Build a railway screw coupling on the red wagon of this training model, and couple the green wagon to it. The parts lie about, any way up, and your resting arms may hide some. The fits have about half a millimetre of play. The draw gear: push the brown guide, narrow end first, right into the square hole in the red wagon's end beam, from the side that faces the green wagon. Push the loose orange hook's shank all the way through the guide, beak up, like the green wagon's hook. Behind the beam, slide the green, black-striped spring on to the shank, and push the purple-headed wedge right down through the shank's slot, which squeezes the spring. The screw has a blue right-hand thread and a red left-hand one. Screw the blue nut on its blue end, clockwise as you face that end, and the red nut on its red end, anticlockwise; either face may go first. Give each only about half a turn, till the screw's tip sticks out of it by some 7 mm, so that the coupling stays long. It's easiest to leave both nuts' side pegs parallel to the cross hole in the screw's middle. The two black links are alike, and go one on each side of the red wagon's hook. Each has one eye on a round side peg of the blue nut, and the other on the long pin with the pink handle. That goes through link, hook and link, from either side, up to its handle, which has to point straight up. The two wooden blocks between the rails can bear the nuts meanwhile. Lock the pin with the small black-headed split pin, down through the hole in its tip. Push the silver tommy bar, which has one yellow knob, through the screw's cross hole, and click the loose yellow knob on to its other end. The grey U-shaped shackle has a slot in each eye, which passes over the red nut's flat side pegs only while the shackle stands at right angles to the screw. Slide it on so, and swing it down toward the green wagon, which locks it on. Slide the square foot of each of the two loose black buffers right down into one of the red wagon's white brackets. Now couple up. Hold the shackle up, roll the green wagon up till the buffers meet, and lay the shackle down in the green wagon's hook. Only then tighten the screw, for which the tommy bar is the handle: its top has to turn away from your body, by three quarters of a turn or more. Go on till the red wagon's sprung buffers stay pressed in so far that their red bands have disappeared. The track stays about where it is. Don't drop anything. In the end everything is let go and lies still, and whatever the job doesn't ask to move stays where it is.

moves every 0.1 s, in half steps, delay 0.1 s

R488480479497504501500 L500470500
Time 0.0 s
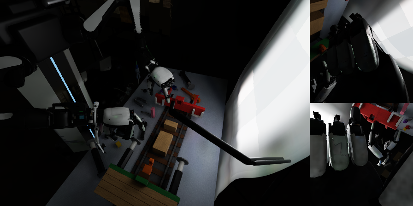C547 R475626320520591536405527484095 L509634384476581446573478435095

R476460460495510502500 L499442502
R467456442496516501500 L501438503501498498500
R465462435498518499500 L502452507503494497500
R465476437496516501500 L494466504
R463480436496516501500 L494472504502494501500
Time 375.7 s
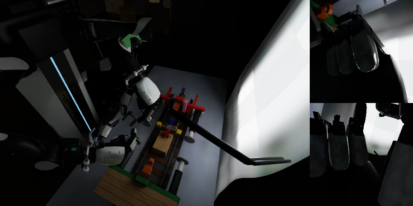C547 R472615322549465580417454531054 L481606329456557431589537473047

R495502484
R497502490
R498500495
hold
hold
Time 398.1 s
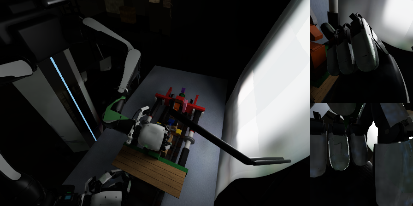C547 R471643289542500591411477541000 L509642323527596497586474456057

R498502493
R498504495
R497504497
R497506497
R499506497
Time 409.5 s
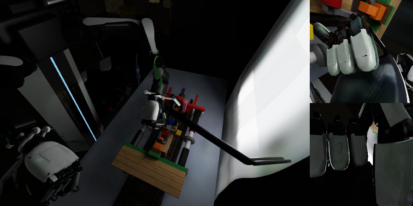C547 R438612267518598491409520536000 L507648348496599515458512410019

L501500498500500500485
L499500497500500500485
L499502497500500500485
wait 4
L497492497506494513490
L496486494511488523490
L499482491514488526490
L501480490516488527490
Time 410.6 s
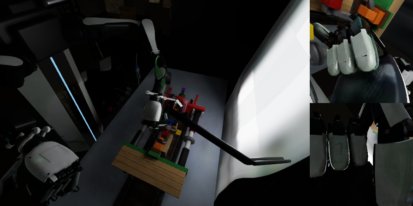C547 R438612267518598491409520536000 L506646348485597519462513408019

L505478491516494529490
L508476490513498530490
L510476491512498534490
L512478489512496534490
L512480489505494534490
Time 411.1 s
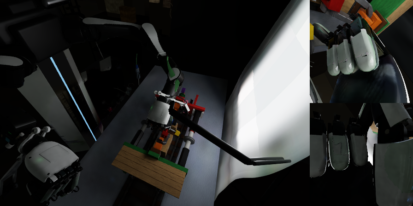C547 R438612267518598491409520536000 L507642347460586531462516409018

L514480490502492532490
L513482492495486532490
L511484491491482531490
L512486496491480531490
L512486496491480531490
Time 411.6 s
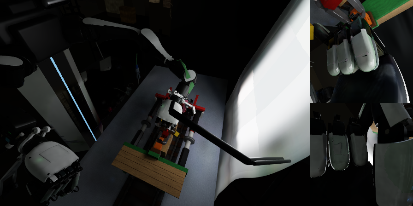C547 R438612267518598491409520536000 L509639346435572526468505405018

L513486494491480531490
L515486494491478531490
L510492495494486517523
L508496496498494506523
L504496499500498500515
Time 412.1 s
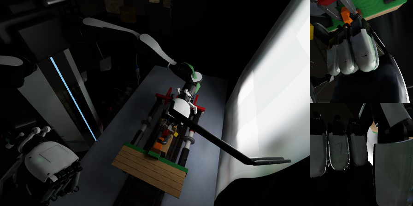C547 R438612267518598491409520536000 L511637345419557513481495402022

L503496499498498499511
L502496501498500499507
L501496503499500502506
L504496501500500500505
L504498501500498500505
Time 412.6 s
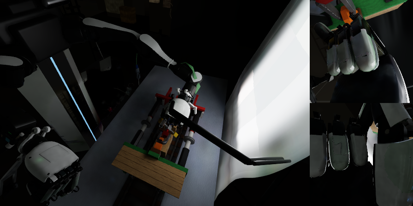C547 R438612267518598491409520536000 L511637345419557512481494402031

hold
hold
L506490500
L515482499
L525470496
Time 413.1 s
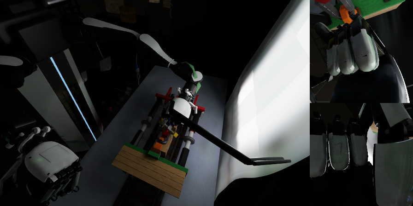C547 R438612267518598491409520536000 L512635345418557512482494402032

L528466493
L517478493
L503494492
L495502496
L496504499
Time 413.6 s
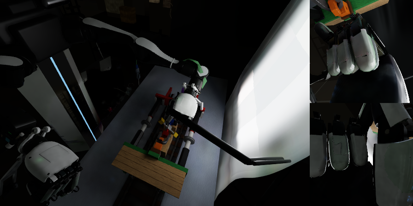C547 R438612267518598491409520536000 L516630344419557510483493402032

L499504502
L501504503
hold
hold
hold
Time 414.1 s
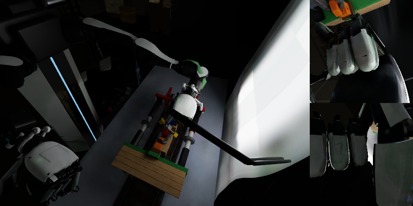C547 R438612267518598491409520536000 L516630344419557511482494402032

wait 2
L499486502
L497472503
L497462501
L499456508
L503472510
L504490506
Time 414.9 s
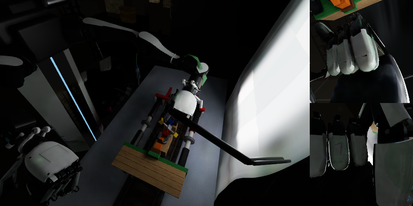C547 R438612267518598491409520536000 L515623345418557512482494402032

L503498503
hold
hold
L497494501496496486500
L494490504492492474500
L488484511490490467500
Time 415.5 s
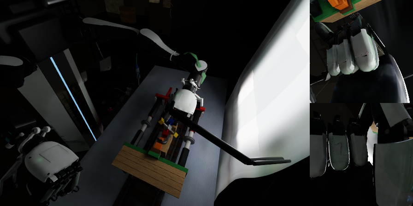C547 R438612267518598491409520536000 L514624344423564509484494401032

L488482517489488464500
L484486516489488464500
L482488515489488464500
L481492512489488464500
L481494512491488465500
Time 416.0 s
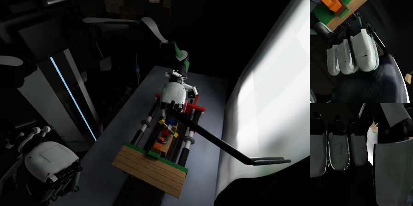C547 R438612267518598491409520536000 L512622345444583497491490401032

L479496512490488467500
L479498512489488464500
L479502512489486464500
L476504513490488467500
L475506510490488467500
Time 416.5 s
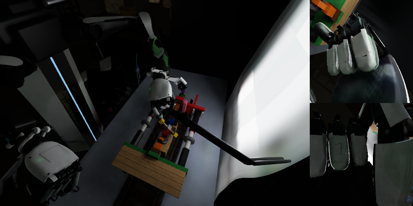C547 R438612267518598491409520536000 L508622347473595484497483401032

L478508509490488467500
L476510509491488471500
L477510507492490474500
L480512504490490469500
L484512503489490464500
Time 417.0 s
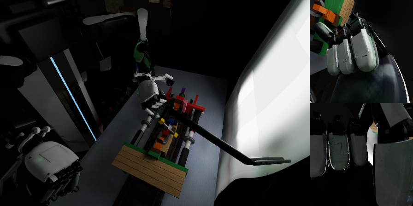C547 R438612267518598491409520536000 L505624348503597476502476403032

L480518502490490467500
L477520498490490469500
L479524499490490469500
L484526499490490469500
L486528497490488469500
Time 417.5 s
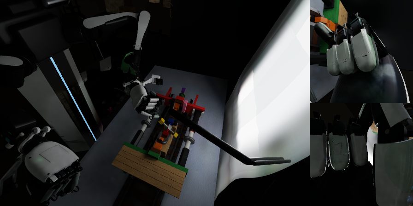C547 R438612267518598491409520536000 L504627350537588471503467406032

L487530494490488469500
L492534493489488471500
L494534494490490473500
L494526494493494483500
L498520493496496492500
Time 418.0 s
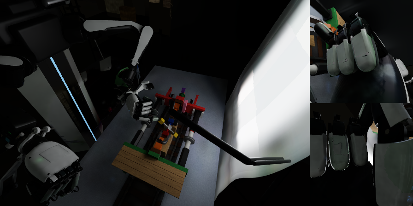C547 R438612267518598491409520536000 L503633350562572469502459409032

L506512494498498495500
L512510496498498493500
L514512496498498493500
L512514496
L508508496499498497500
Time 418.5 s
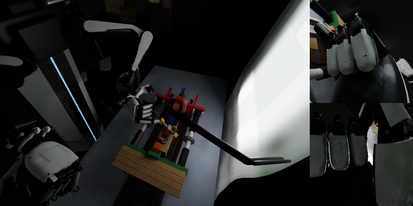C547 R438612267518598491409520536000 L505636348566568468501457410032

L503504499
hold
hold
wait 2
L508502496
L512504496
